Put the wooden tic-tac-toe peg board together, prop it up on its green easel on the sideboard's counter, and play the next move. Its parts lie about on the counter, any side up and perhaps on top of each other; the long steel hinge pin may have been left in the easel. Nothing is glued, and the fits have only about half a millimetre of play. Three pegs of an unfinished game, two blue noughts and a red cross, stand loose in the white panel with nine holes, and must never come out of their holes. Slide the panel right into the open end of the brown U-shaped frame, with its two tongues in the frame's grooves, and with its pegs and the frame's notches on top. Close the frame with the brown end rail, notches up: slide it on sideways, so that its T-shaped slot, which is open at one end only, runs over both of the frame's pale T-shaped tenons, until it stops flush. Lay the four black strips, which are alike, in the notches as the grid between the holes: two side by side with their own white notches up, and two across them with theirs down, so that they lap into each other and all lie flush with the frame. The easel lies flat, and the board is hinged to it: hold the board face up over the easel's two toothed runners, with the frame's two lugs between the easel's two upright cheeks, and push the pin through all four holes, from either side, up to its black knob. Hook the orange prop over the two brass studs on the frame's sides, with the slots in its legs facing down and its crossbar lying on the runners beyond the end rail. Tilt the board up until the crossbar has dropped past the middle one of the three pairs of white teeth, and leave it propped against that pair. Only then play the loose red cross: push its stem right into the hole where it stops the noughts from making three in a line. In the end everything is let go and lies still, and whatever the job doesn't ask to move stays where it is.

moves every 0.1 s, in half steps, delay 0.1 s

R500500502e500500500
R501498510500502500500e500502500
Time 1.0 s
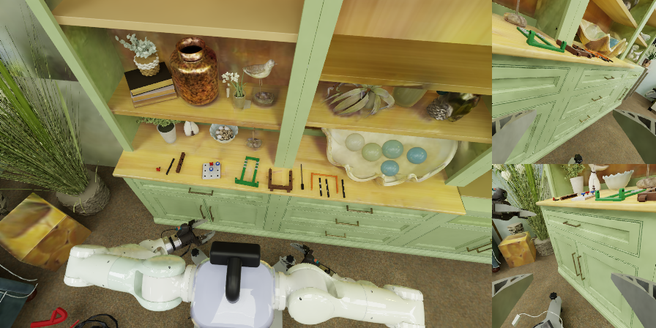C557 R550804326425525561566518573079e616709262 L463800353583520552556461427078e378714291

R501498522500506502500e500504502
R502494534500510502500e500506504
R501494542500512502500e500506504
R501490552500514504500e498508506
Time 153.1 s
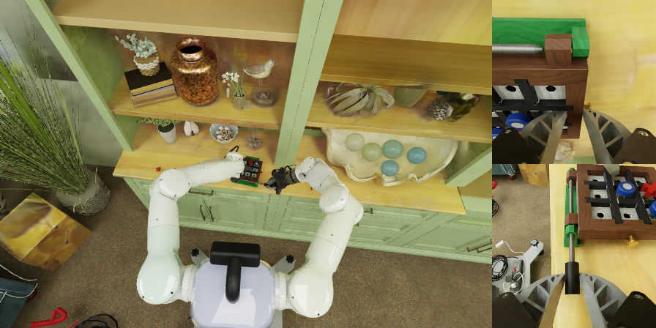C557 R530797407436575514521500598013e581693333 L494795432508587549402497520015e439692348

R496502496 L504500498
R496502498
R496502498
R496502498
R496502498
R496502498
R496502498
R496502498
R496502498
R496502498
R496502498
R496502498
R496502498
R496504500
R496506500
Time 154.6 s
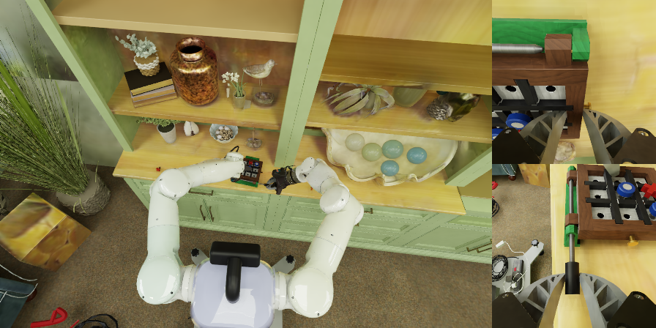C557 R531797407435575514521500598013e581694333 L495795432508587549402498521015e439692348

R492506500
R488504501
R484504503
R482504503
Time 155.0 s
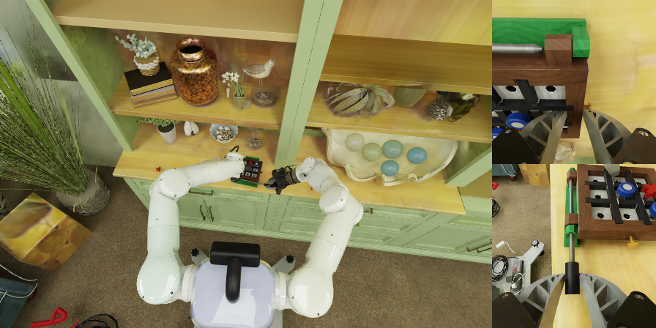C557 R531797407435575514521501598014e581694333 L494795432508587549402497520015e439692348

R480504503
R482504503
R482504501 L504500498
R482502501 L504500498
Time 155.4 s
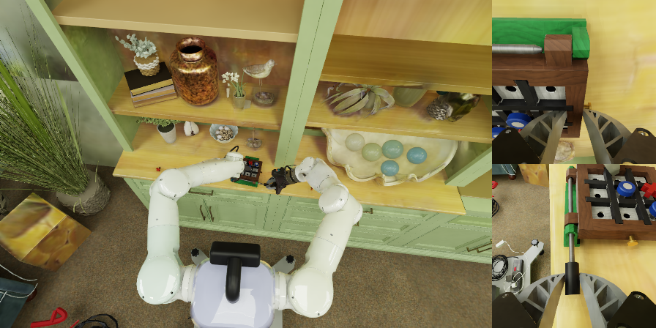C557 R530797407436575514521501598014e580694333 L494795432508587549402497520015e439692348

R484502501 L504500498
R484502501 L504500498
R482502501 L504500498
R482502501 L504500498
R484502501 L504500498
R484502501 L504500498
R482502501 L504500498
R484502501 L504502498
R484502501 L504500498
R484502501 L504500498
R484502501 L504500498502500498490
R484502501 L502498498506500498490
R484502501 L502496500510502495490
R484502499 L500496500510502495490
R486502499 L500498498506502498490
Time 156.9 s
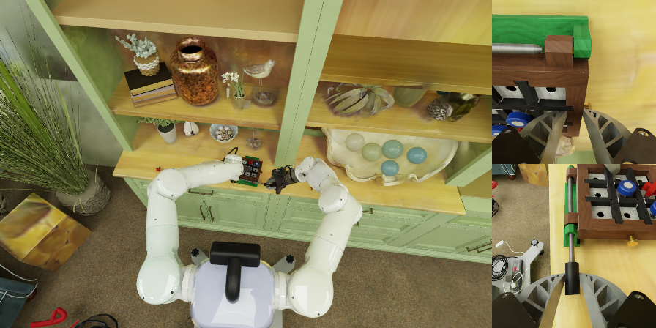C557 R530797407436575514521501598014e580694333 L494794432510584554402499520015e437692348

R490502499
R494502498
R496502498
R496502500
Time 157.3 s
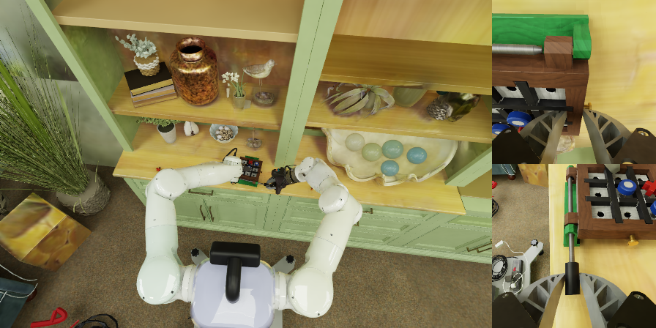C557 R530797408436575514521500598013e580694333 L494794432510583554402499520015e436692348

R494502500
R490502501
R486502501
R482502503
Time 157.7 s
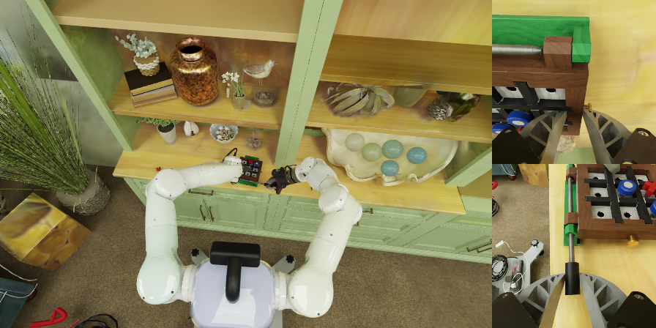C557 R530797408435575514521501598013e580694333 L494794432510583554402499520015e436692348

R480502503
R480502503
R482502501
R482502501
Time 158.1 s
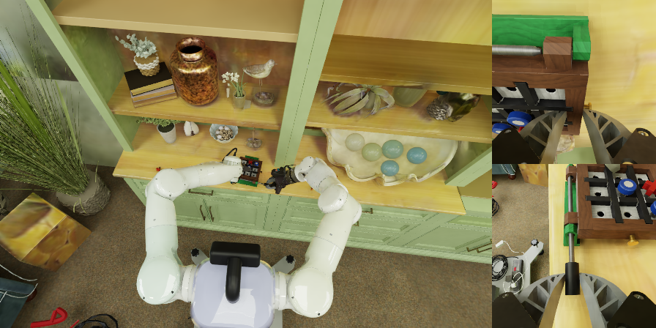C557 R530797408436576514521501598013e580694334 L494794432510583554402499520015e435692347

R482502501
R482502501
R482502501
R482502501
R482502501
R482500501
R482500501
R482500501
R482500501
R482500501
R482500501 L502502498
R482500501 L502502498506500494490
R482500501 L500502500511500489490
R484502499 L498504496506500492490
R484502499 L498504496
R484502499 L500502496
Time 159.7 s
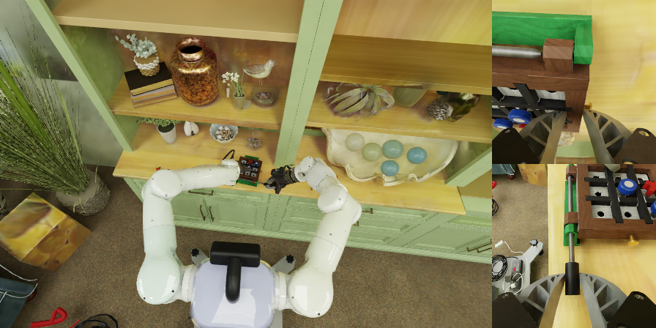C557 R530797408436576514522500598013e580694334 L494794433514580558402503520016e433692347

R484500499 L500502496
R484500499 L500502496
R484502499
R484502499
R484500499
R484500499
R484502499
R484502499
R484500499
R484500499
R484500499 L502500498506502496490
R484500499 L500496500514500493490
R484502499 L498500498508500496490
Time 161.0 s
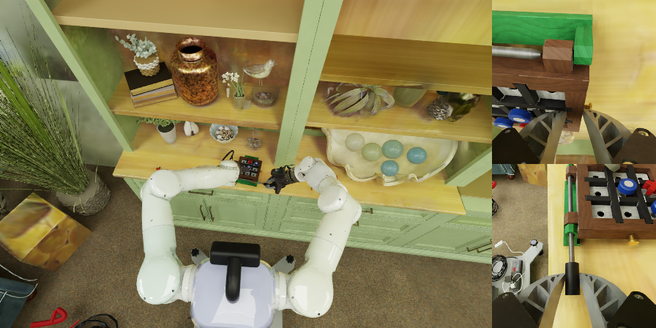C557 R530797408436576514522500598013e580694334 L494793433516577562402505520016e432692347

R484502499 L498502498
R486500499
R486500499
R486500499
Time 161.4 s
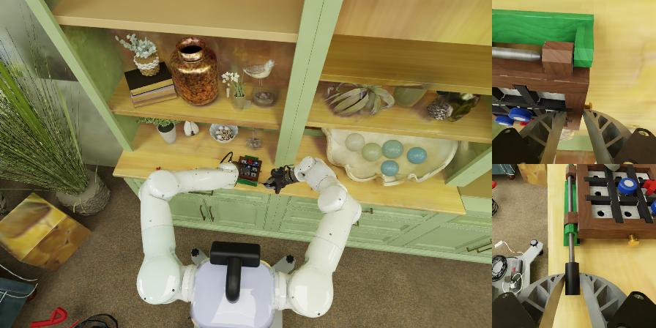C557 R530797408436576514522500598013e580694334 L494794433517576562402505520016e430693347

R486500499
R486500499
R486500499
R486500499
R486500499
R486500499
R486500499
R486500499
R486500499 L500500500506500496490
R486500499 L500500500510500493490
R486500499 L498500498506500496490
R486502499
R486502499
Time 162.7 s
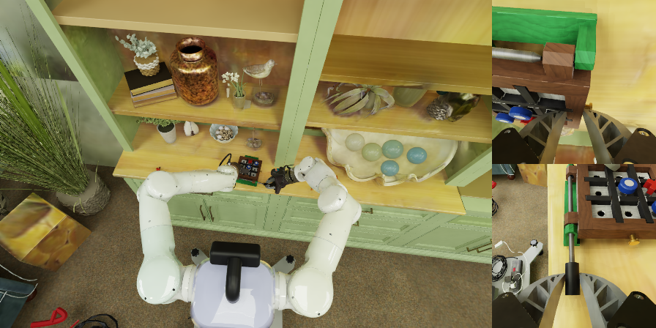C557 R530797408436575514522500598013e580694334 L494793433519573565402507520016e429694346

R486500499
R486500499
R486500499
R486500499
R486500499
R486500499
R486500499
R486500499
R486500499
R486500499
R486500499 L500500500504500496490
R486500499 L500500500508500494490
R486500499 L498502498506500496490
R486502499
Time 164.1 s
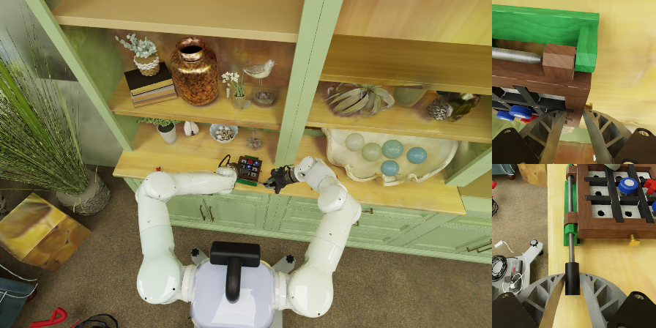C557 R529797408436575514522500598013e580694334 L494793433521571568402510520016e427694346

R486502499
R486500499
R486500499
R486500499
R486500499
R486500499
R486500499
R486500499
R486500499
R486500499
R486500499
R486500499 L500502498502500498490
R486500499 L498502498506500494490
R486500499 L498502498504500496490
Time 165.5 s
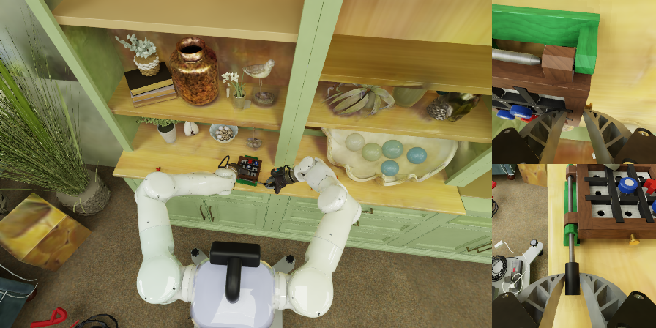C557 R529797408436575514522500598013e580694334 L494793433522568569403511520016e427695346

R486502499
R486502499
R486500499
R486500499
R486502499
R486502499
R486500499
R486500499
R486500499
R486502499
R486502499
R486500499
R490500499
R494500498
R498500498
R500500498
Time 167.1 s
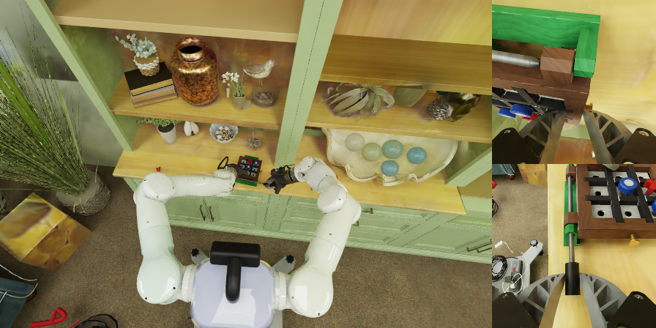C557 R529797408436575514521500598013e580694334 L494793433523568570403512520016e426695345

R502500500
R502498500500502496490 L498502502502500504490
R502498500500502492490 L498502502504500506490
R502496500500502492490 L498502502504500508490
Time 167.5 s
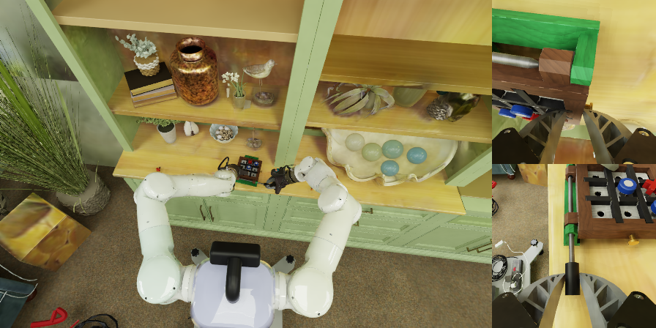C557 R530797408437577514522500598014e580693334 L494794433522568570403510521016e427695346

R502496500498502492490 L496502502505500510490
R502496500498500492490 L494500502507500510490
R500496502500500492490 L494500504507500510490
L494500504507500510490
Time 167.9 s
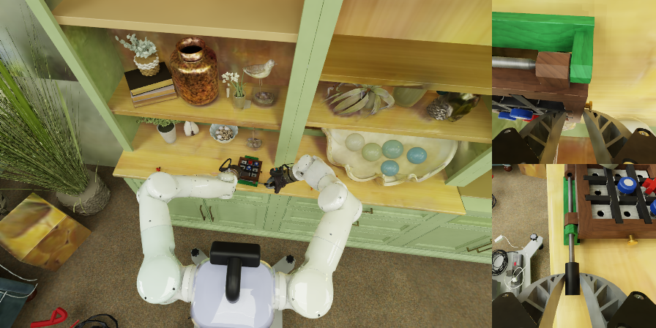C557 R530796407442580513523501597014e579690334 L494794432518567572402504521016e429695346

L494500504506500508490
L494500504504498506490
L494500504
L494500504
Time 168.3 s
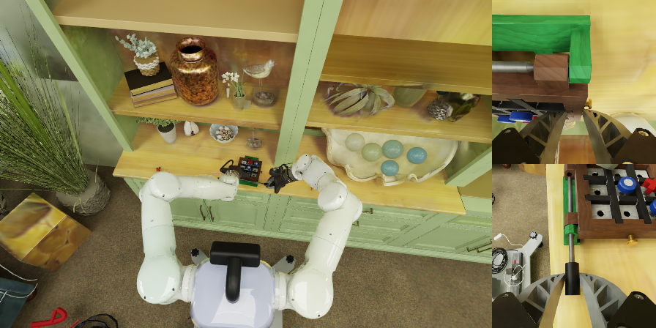C557 R530796408442580513523500597014e579690334 L494794432516566574402500521015e431696347

L494500504
L494500504
L494498504
L494498502
L494498502
L496498502
L496498502
L496498502
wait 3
L498500502502500498490
L498500502504500496490
L500500500504502494490
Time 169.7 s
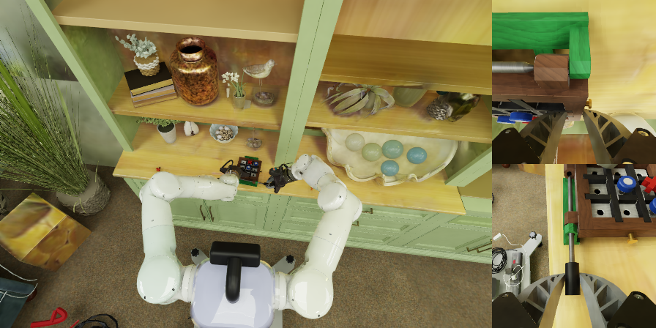C557 R530796408442581514523500597013e579689334 L493794433516564575402501521015e430696347

R500500500 L500500500506502494490
L500500500504500496490
hold
R496502500
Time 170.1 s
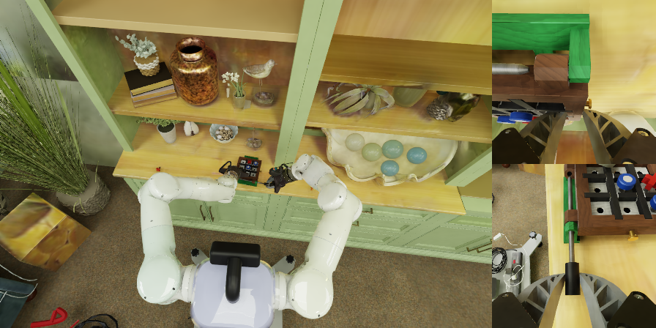C557 R530796408442581513523500597013e579689334 L493794433518563576402502521015e429696346

R492500502
R492500500
R490500501 L504500498
R488500503 L504500498
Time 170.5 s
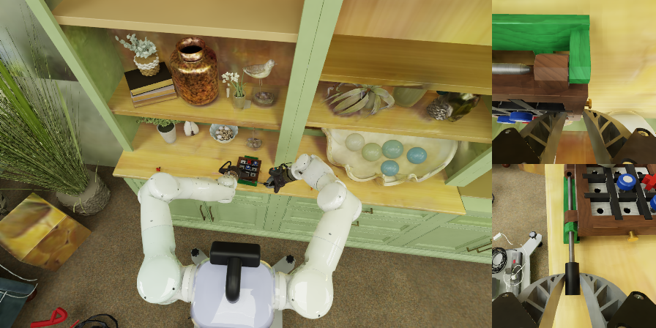C557 R530796408443581513523500597013e578689334 L493794433518562576402502521015e429697346

R488500501 L504500498
R488500501 L504500500
R488500501
R488500501
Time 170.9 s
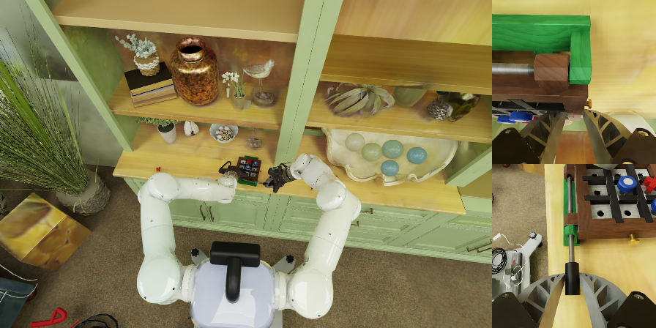C557 R529796408443581513523500597013e578689334 L493794433518562576402502521015e429697346

R490500501
R492500500
R494500500
R496500500
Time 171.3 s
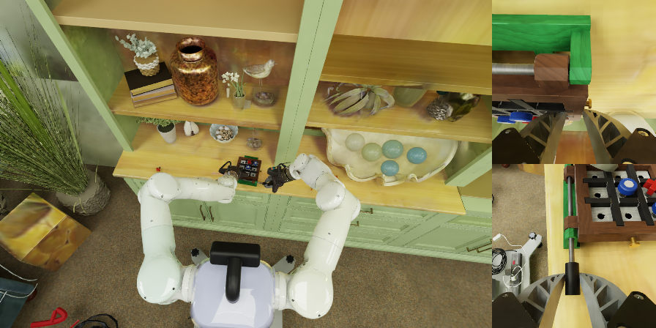C557 R528796408443581513523500597013e577690335 L493794433518562576402502521015e429697346

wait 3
R494500500
R488500501
R488500501
R492502500
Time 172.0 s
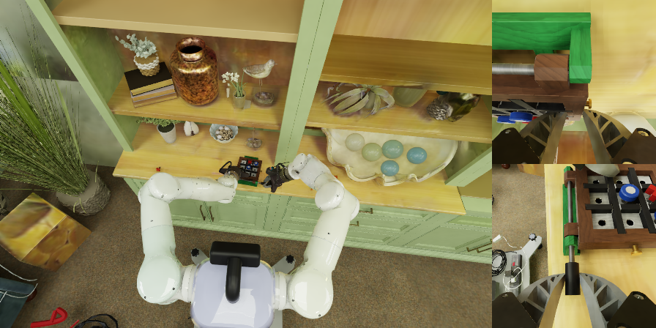C557 R526796409442581514523500597013e577690335 L494794433518562576402503522015e429697346

R492502502
R492500502
hold
R498500500
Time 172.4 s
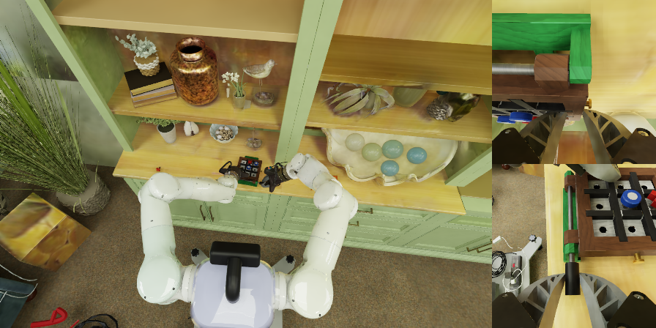C557 R524796409442580513523500597013e576690335 L494794433518562576402503522015e429697346

R494500500
R492502502
R494502500
R496500500
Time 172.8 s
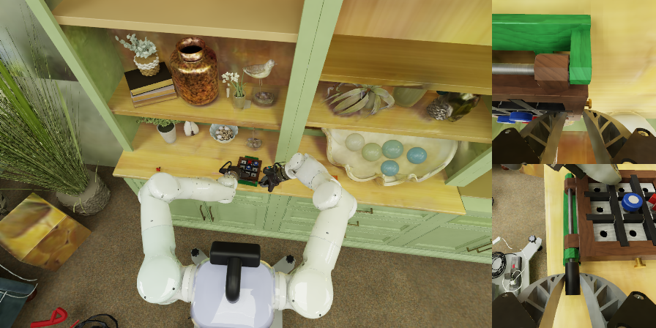C557 R523796409442580513523500597013e575690336 L494794433518562576402503521015e429697346

R496500500
R494502500
R494502500
R494500500
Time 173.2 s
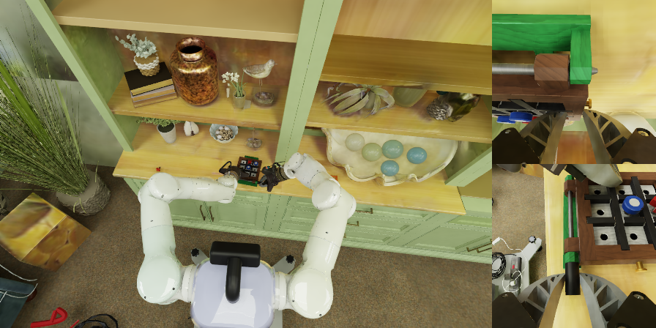C557 R522796410442581514523500597013e574690336 L493794433518562576402503521015e429697346

R494500500
hold
hold
hold
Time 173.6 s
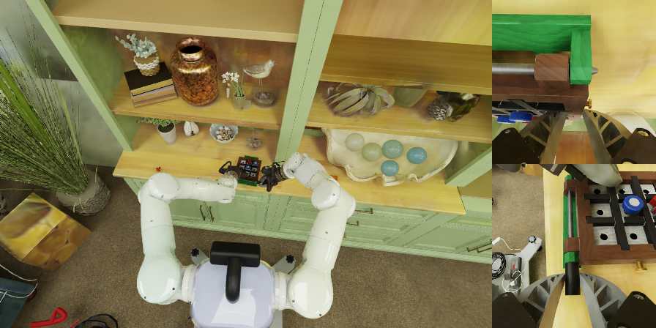C557 R521796410443581513523500597013e574690336 L493794433518562576402502521015e429697346

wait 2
R498502500500498500514
R498502500500498500514
R500500498500498500511
R506500500
R506500500
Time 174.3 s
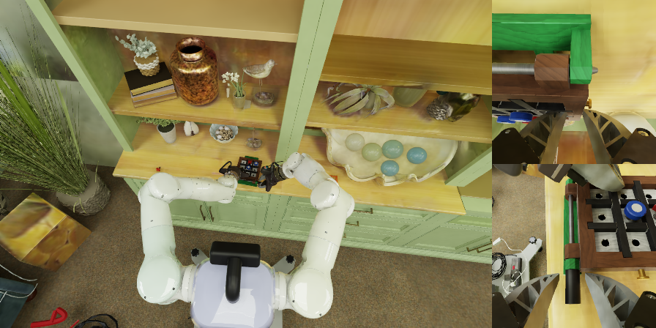C557 R520796410442580513522500598026e573690336 L494794433518562576402503521015e429697346

R506502500
R504502500
R520496497 L498502502496500500490
R538492492 L496504502492500500490
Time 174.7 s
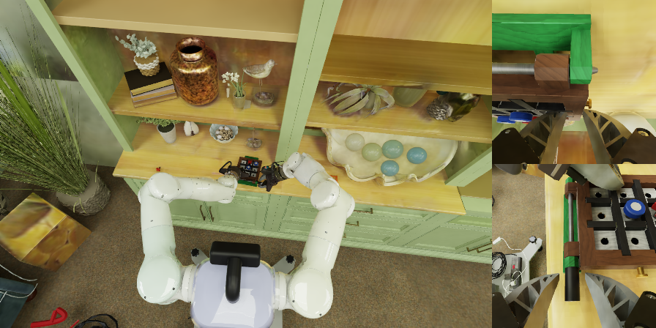C557 R522796410442581513522500598026e575689336 L494795432518563575402503522015e429697346

R548478491 L496502504496500500514
R545464489 L496500504500498502509
R546470495502508500489 L496490498500498502506
R548484499502516502488 L497482490
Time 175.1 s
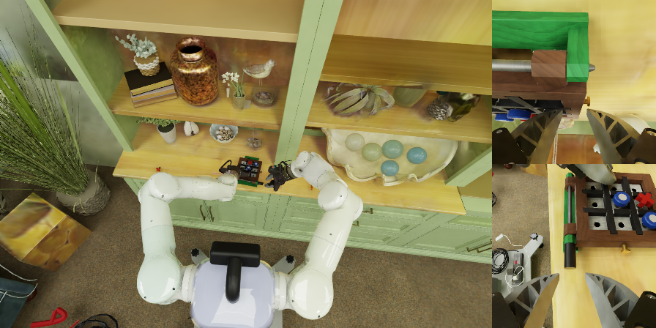C557 R531790409443580515524499597022e580686332 L493794433517565574402502521024e429695346

R560498496502526504493 L495470486
R570502502502532504500 L493462484
R564504498502528504500 L493460484
R552502499502522504500 L493464484
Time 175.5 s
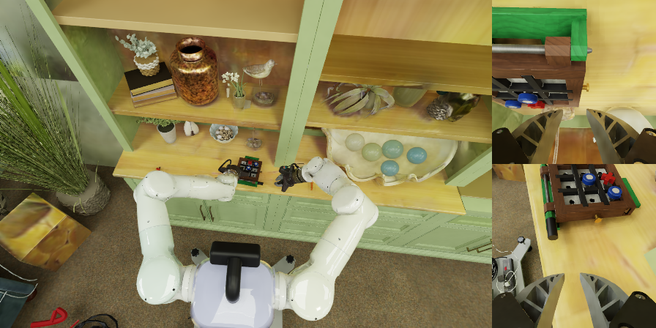C557 R544791409445579528542498591015e589683326 L493787430518565574402502521024e426691345

R544502497502520504500 L493480490
R542502499502520502500 L496494496
R546502499502522502500 L496502498
R554502501502526504500 L498502498
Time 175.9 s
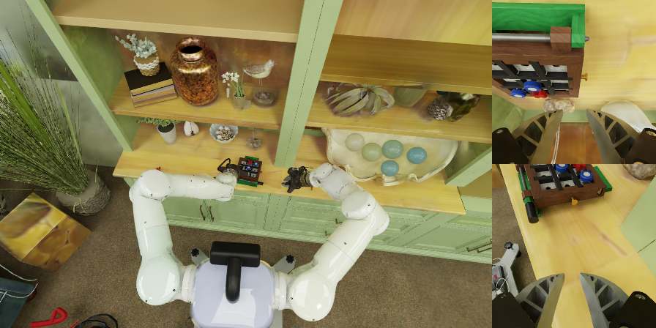C557 R554791410448577537555497583015e595682321 L492785428518565574402502521024e425689345

R548502499502522504500
R538502498502516502500
R542502499502520502500
R556502501502526504500
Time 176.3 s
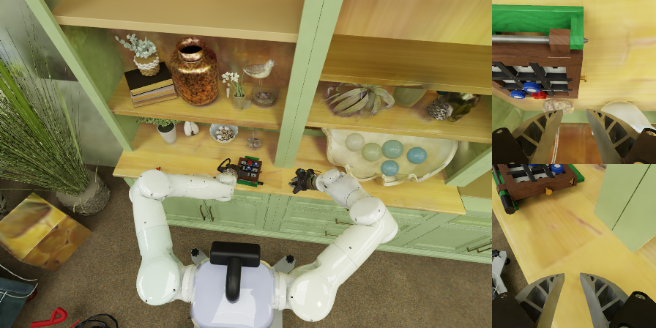C557 R563791410453575547567496574015e599682316 L492785428517565574402502521024e425689345

R552502499502524504500
R542502499502520502500
R540502500502518502500
R546502499502520504500
